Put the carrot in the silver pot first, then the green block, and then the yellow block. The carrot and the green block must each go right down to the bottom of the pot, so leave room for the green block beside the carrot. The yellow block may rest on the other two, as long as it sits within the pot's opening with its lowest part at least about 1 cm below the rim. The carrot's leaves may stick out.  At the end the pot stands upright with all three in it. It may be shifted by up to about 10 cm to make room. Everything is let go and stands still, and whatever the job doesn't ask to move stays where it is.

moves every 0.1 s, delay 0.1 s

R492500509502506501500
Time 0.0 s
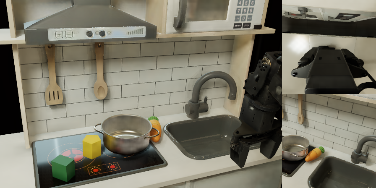C522 R548570358500599510408504460051

R483502517503511501500
R475503523503512501500
R471504525503513502500
R480502516501506501500
R481503516501507501500
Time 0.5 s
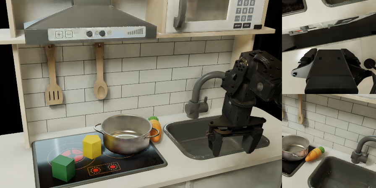C522 R540572367500599515401502484051

R475503522503514502500
R480503516501507501500
R480503516501507501500
R475503522503515503500
R481503516502508501500
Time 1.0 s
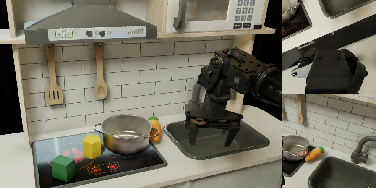C522 R531572376499598521401497511051

R479504516501507501500
R474503522503514503500
R480505516501508501500
R479506516499508500500
R474504522500515502500
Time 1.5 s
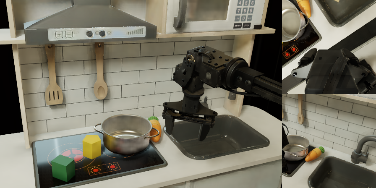C522 R523573384500597524405493530051

R479505516500509501500
R480507515499508499500
R475505520498515500500
R470507524497517500500
R469510524497516500500
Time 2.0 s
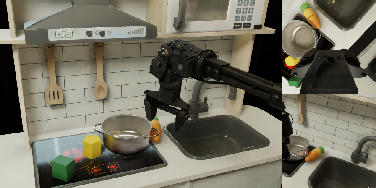C522 R513573393502597525416488552051

R480509514498509499500
R481509514498509499500
R479506517499513499500
R480507514499510499500
R483511511497508498500
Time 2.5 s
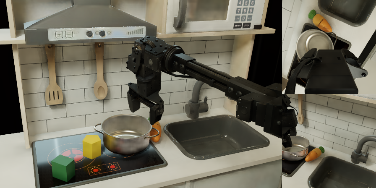C522 R503575402505597523431487571051

R485509510497508498500
R486510509498507498500
R488510506498506498500
R492507503498503498500
R494507502498502498500
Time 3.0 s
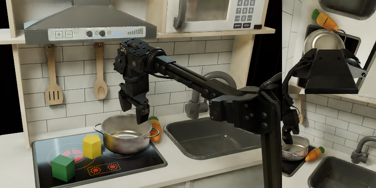C522 R498577407508598520442489581051

R494508502498503498500
R494509502497503498500
R494510501497504498500
R494509501497504498500
R495508500498502498500
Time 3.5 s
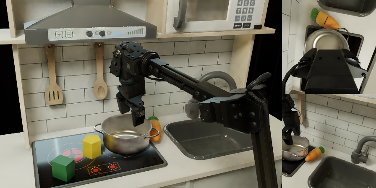C522 R497580409512598516449492585051

R495506500
R497503499
R497503499
R497503498
R497503499
R498502499
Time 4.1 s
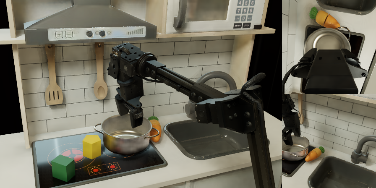C522 R496581409512598516449493586051

R499501499
hold
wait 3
R500508501498500499500
R501515501496500499500
R501522501495500498500
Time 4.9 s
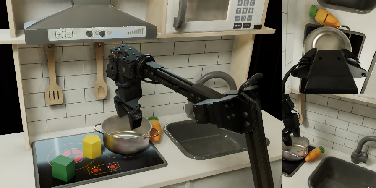C522 R495582409513598515449494586051

R502524502495501498500
R503521495496500499500
R504514488
R507505482500499502500
R507496481501499503500
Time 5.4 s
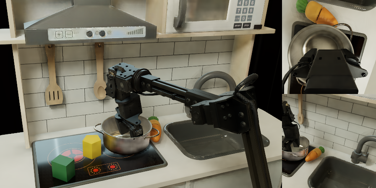C522 R498592406518598509448502586051

R504494486501499503500
R503496489500499503500
R504499489
R504499489
R503499490
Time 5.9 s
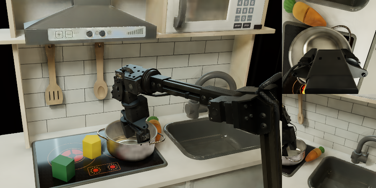C522 R501591400517598510448501585051

R501499493
R500499494
R501500493
R503501491
R502500492
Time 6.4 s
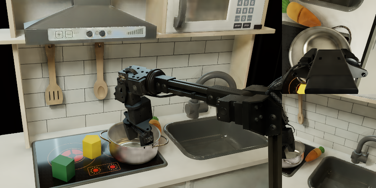C522 R503590398517598510448501585051

R500500494
R499500497
R498500498
R498500498
R498500498
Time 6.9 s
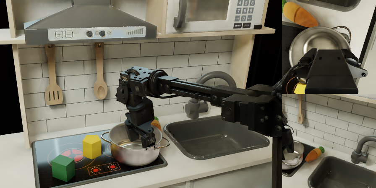C522 R503590397517598510448500585051

hold
hold
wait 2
R502490503
R504479505500498500500
R507477512500492500500
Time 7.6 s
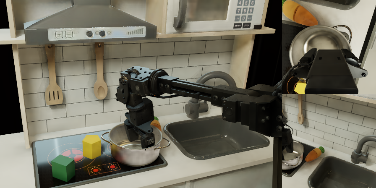C522 R503589396516598509447500585051

R507478518500486501500
R509486521500485501500
R508493522500484501500
R508498522501484500500
R508499523501484500500
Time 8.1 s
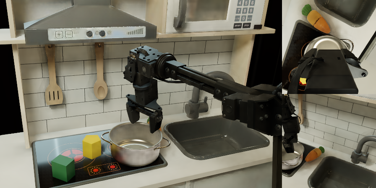C522 R505581404511599514423499564051

R508499523502484501500
R509499523502484501500
R509500522502484500500
R509500522502484500500
R509502521502483500500
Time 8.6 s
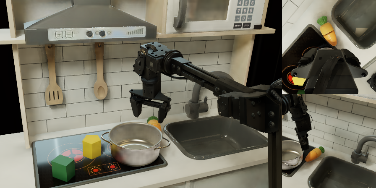C522 R508580413505598518408498538051

R509502521502484500500
R507502514501492500500
R506504512502493500500
R505506512502488499500
R506507511501490499500
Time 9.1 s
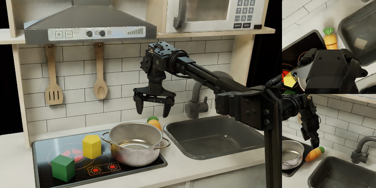C522 R510581419500598522401497514051

R506508509500493499500
R505508507500494499500
R505508506501494499500
R505509505500493499500
R506508505500494499500
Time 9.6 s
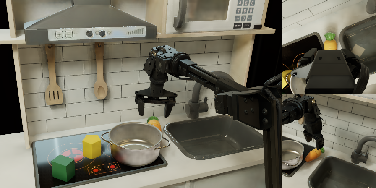C522 R510583423497597524400497499051

R505505504
R504504503
R503503502
R503503502
R503503502
R503502502
R502502502
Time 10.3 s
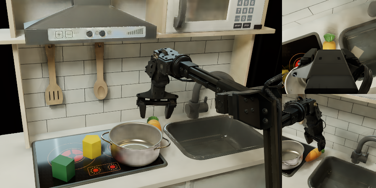C522 R511584423497597524400498495051

hold
hold
hold
hold
R497506498499498499500
R495513496498497498500
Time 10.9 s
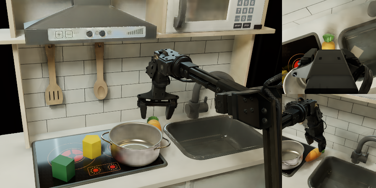C522 R512585424497597524400498495051

R498517497497498498500
R501517499497499498500
R501512500
R501510500498500499500
R500509499
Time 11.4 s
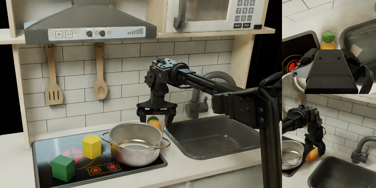C522 R512591424499598521400500493051

R499510499498500499500
R499506499
R499507499
R499507499
R500506499
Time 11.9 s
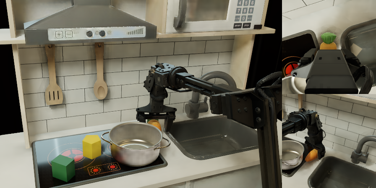C522 R512595423499598519400501493051

R500504499
R500502499499500500494
R499502499499500500494
R500501499499500500489
R500501499500500500489
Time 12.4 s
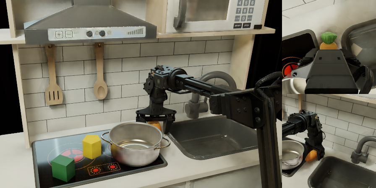C522 R511596423499598519400501493043

R500500499500500500489
R500500499500500500489
R500500500500500500489
R500500500500500500494
R500499500500500500494
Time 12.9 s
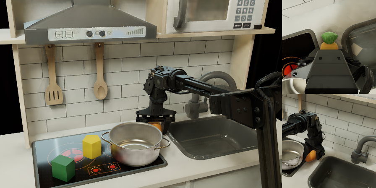C522 R511596423499598518400501493036

R499500500500500500494
R500500499500500500504
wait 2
R500493500502500500490
R499485500504499501490
R499474500506498501490
R499465501509498502490
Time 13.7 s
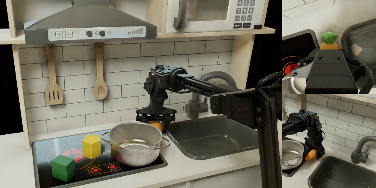C522 R511593423498598521400500493036

R498457496509495500490
R497451491510493498490
R491463480508492496490
R488478469504491494490
R489488473502492495490
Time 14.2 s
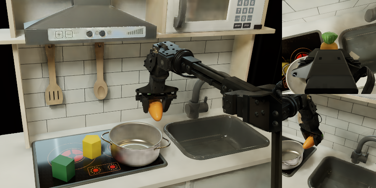C522 R509577418498595532402504483036

R489493475500493495490
R491496476500494494490
R491497478500494495490
R493500482498495495490
R495502485498496494490
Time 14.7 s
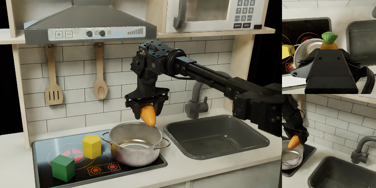C522 R505576407502596529405511472036

R496504488498497494490
R496503490498498496490
R498501494499498497490
R499503496499498497490
R499505496498499496490
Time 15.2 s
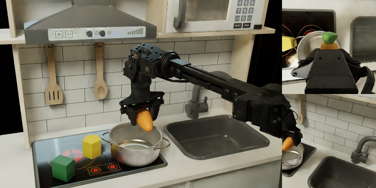C522 R503578404506596527406514468036

R499506495498499495490
R499506495498498495490
R499505495498498496490
R500503497
hold
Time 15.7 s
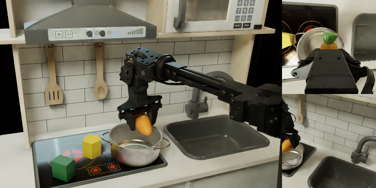C522 R503580402509597524407517466036

hold
hold
hold
hold
hold
hold
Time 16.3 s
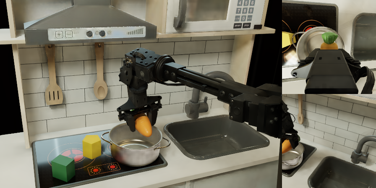C522 R503580402510597524408518466036

hold
R499507501
R498514501501500501490
R499519501
R499517500
R499510500
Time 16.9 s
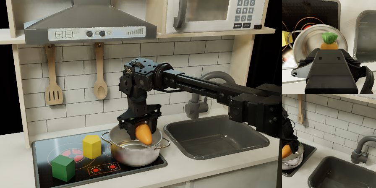C522 R503586401511597523408519466036

R499508501
R498509502
R499508501
R499507501
R499507502
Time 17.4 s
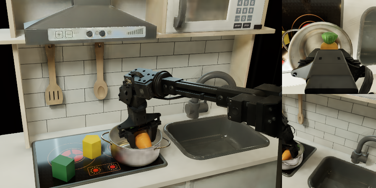C522 R503591401511597523408519466036

R499507502
R499506502
R498506501
R498504501
R499502501
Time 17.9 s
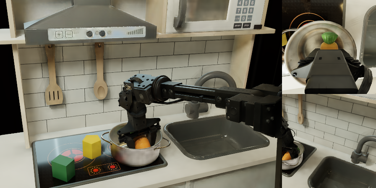C522 R503594401511597523408519466036

R499501502501500501514
R498500502501500502508
R498499502
hold
hold
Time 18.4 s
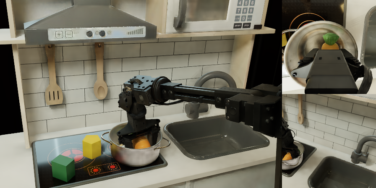C522 R503594401511597523408519465044

hold
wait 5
R499490499
R499479498
R495468496498503502507
R490461495498507504507
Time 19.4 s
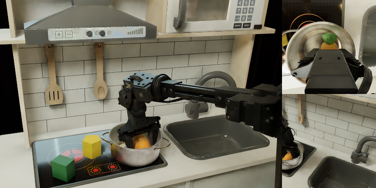C522 R503591401512597523408519467045

R479468489497512506505
R471480483495515506500
R479491486496507503500
R477497486496507502500
R472494482494513504500
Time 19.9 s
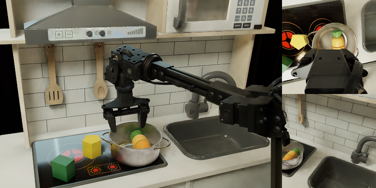C522 R494578396508598517401510488050

R477496485495507503500
R476498484496507502500
R471496481494513503500
R477497485495508503500
R477501484495508502500
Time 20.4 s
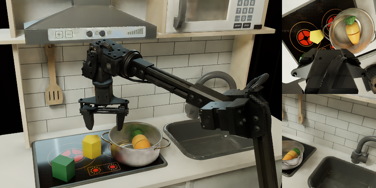C522 R481576389503600509400503506050

R472500481494513502500
R478501485495507501500
R478504484495506501500
R478503484495511501500
R479502485495508501500
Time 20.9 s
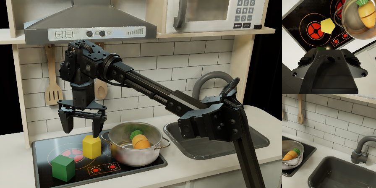C522 R472576384500600502403500526050

R483508488495506501500
R488510491496506501500
R490509493497505501500
R491507494497504501500
R494505495
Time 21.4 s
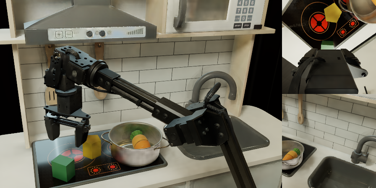C522 R466580380499600496408501538050

R497506497499502501500
R498506498499503501500
R499506498498503501500
R499506498498503502500
R500504499498502501500
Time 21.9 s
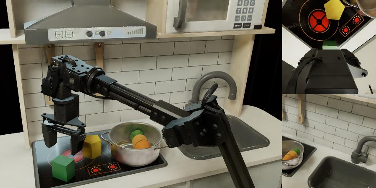C522 R464584379498600494409500542050

hold
R500498499
R499499498
R500498499
hold
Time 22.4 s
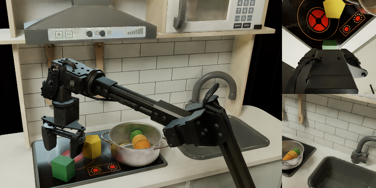C522 R464584379497600493410500543050

hold
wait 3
R498507497
R497512495
R498511496
R499509498
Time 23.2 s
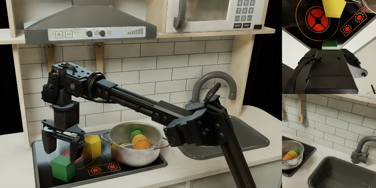C522 R464587378497600493410501544050

R499509498
R500509499
R500507499
R499508499
R499508499
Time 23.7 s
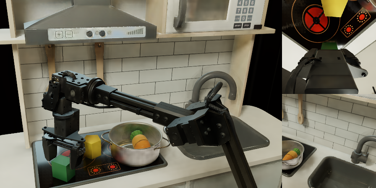C522 R464590378497600493410500544050

R500506499
R500504499
R499502500
R499502499500499500494
R499502499500499500494
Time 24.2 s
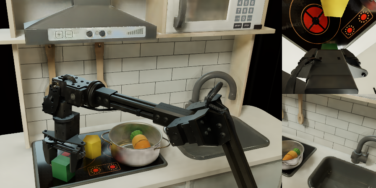C522 R464592378497600493410500544049

R499502499500499500489
R499502499500499500489
R500502499500500500489
R500501500500500500489
R500501500500499500489
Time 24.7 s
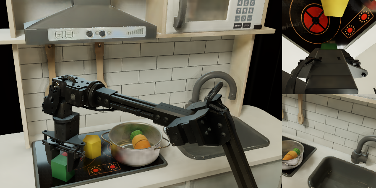C522 R464592378497600493410500544036

R500501500500500500494
R500500500500500500494
R500500500500500500494
R500500500500500500504
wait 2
R501491501500501500490
R502482502501502501490
